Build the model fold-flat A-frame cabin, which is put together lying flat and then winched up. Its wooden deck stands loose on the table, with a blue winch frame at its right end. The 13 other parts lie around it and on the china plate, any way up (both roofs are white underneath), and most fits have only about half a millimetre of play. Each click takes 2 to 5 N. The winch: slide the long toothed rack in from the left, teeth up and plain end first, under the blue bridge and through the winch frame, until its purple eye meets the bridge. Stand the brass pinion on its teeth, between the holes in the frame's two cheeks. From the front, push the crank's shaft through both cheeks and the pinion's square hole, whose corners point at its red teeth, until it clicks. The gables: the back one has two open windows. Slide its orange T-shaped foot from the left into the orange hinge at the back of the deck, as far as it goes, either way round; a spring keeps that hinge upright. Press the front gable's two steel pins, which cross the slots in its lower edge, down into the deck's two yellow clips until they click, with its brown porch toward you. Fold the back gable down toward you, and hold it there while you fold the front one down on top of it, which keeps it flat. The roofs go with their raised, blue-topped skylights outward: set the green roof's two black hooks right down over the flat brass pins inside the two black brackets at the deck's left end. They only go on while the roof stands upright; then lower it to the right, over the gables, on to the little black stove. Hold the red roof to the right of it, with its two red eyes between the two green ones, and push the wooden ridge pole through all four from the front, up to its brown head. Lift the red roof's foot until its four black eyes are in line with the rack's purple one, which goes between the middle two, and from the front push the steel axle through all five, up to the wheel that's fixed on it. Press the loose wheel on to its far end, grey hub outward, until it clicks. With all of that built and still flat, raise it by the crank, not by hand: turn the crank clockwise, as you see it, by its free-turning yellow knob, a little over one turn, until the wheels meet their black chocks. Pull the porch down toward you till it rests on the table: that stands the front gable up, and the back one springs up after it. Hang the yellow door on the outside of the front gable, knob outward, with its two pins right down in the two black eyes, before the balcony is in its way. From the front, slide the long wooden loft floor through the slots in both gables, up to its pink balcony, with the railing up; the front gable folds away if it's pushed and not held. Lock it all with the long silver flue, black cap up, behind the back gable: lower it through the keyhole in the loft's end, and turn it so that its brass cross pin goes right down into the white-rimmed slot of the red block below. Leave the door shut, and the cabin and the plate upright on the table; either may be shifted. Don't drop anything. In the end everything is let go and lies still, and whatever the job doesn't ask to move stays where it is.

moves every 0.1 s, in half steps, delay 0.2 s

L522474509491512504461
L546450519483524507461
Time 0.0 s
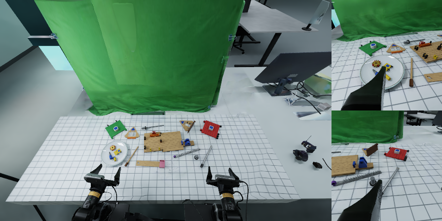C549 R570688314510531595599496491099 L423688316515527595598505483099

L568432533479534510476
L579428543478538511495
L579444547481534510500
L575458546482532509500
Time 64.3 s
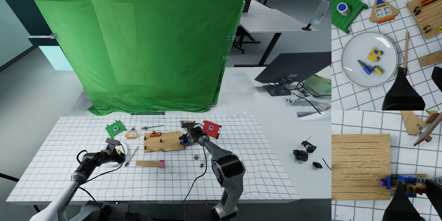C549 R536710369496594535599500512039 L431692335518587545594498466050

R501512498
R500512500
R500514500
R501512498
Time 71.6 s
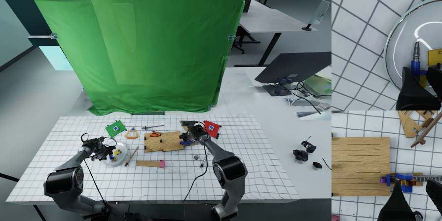C549 R536705369496594535599500512045 L404716342502599512586492551033

L507518504
L507520504
L507520504
L507516504
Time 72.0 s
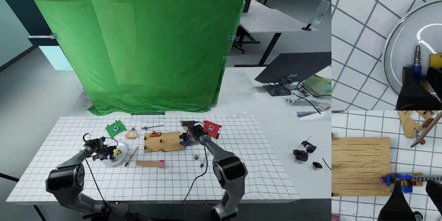C549 R536705369496594535599500512045 L404718343501599512586493551033

L505510503
L506506501
L506504501
L506504501
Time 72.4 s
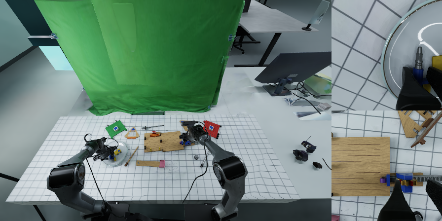C549 R536705369496594535599500512045 L404720343501599512586493551033

L506504501
L504504500
hold
hold
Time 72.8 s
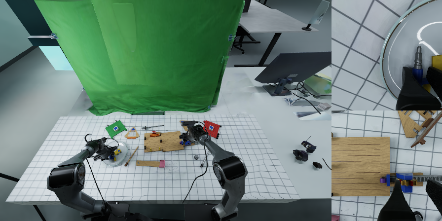C549 R536705369496594535599500512045 L405721343501599513586493551033

hold
hold
L500500500498500499468
L500500500498500499468
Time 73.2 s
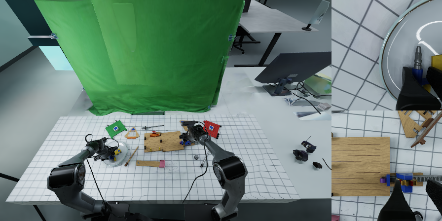C549 R536705369496594535599500512045 L405721344501599513586492550033

L500500500498500499483
L500500500498500499486
L500500500498500499486
L500500500500500500486
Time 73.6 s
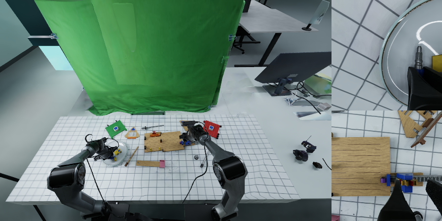C549 R536705369496594535599500512045 L405721344501599513586492550015

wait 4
R509496496495516506500 L500476500
R517492493489530512500 L502452501
R521490490485538517500 L522442518505504498490
R524492488482540518500 L542440537512506495490
R519496490486530513500 L540456536512504495490
R518498491488528510500 L551464540514504494490
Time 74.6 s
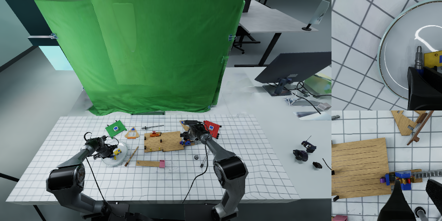C549 R538703368495595531600506498045 L406716345502599512587492549015

R517500493488528510500 L561468543515506492490
R517500493487530511500 L573468551518506491490
R513502496489522508500 L552474538514504491490
R513506496489520508500 L556478536514504491490
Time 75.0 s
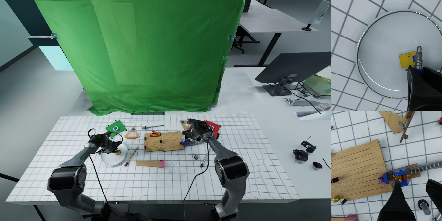C549 R540702367493596527598511483045 L415711351505598518589487544015

R514508494486524509500 L565480540514504489490
R517508493486528511500 L578480545517506489490
R513510493487522507500 L556482536514504491490
R512510495487522507500 L560484533514504491490
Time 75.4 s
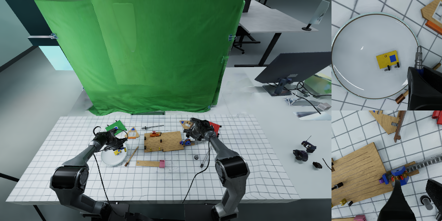C549 R541701367492597523594515471045 L425709356510597522590481540015

R513510496486524509500 L568484533514504489490
R516510495486528511500 L584482539516504486490
R513510496487520507500 L560484531513502489490
R512512495486520509500 L562484528513502489490
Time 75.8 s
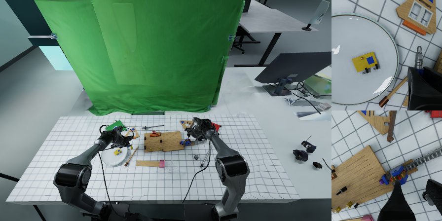C549 R543701367490597520589518459045 L435708360515595527590476535015

R513514496486524511500 L572484526513504489490
R515514497483528511500 L587484527514506485490
R511512497487522507500 L564484524513502489490
R511512497487520507500 L563484521511502488490
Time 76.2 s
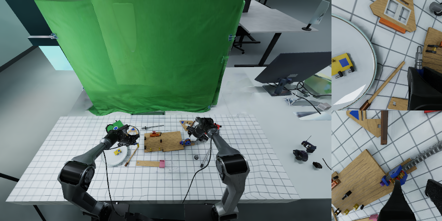C549 R544701367487598517583520448045 L446707363521593530590470531015

R511514497486524509500 L573486520512502486490
R513514496483528511500 L589486519513504484490
R512514495486520509500 L566486516511502488490
R509514496485520508500 L566486516511502488490
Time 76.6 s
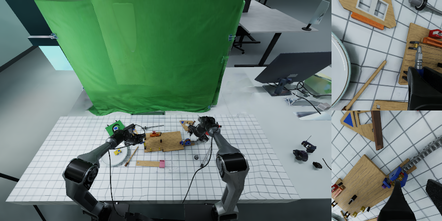C549 R545702367484598514575521438045 L457706364527591532589464526015

R510516498485522508500 L574486513509502487490
R511516497483528511500 L588486512511504483490
R509516496486522509500 L566486512509502487490
R509516496486522509500 L565486509509500487490
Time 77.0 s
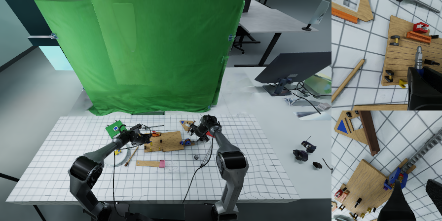C549 R546703368481598510567521429045 L468707365533588534588458523015

R508516497485522508500 L575486507510502485490
R510518498483526511500 L590486504511502483490
R509516496486520509500 L567486505509500487490
R507518495486520509500 L566488503509500487490
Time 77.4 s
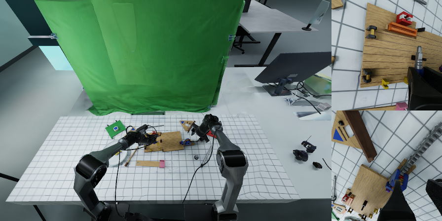C549 R547704368477597507557520420045 L480707364539585534586453519015

R506518497484524510500 L573488502507500486490
R508522497480528512500 L589488498508502484490
R506518497485520508500 L565486500507502486490
R505518496485520508500 L564486497507500486490
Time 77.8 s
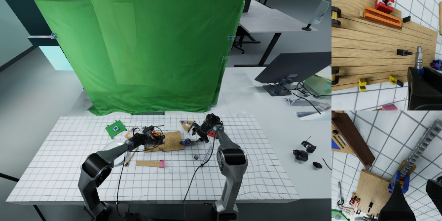C549 R548706369473596505547517413045 L491708363544583535584448516015

R505520496484522510500 L573488495507502486490
R505522496482526513500 L588490491506502483490
R505520496486520511500 L565488495506500485490
R502520496484520510500 L564488493506500485490
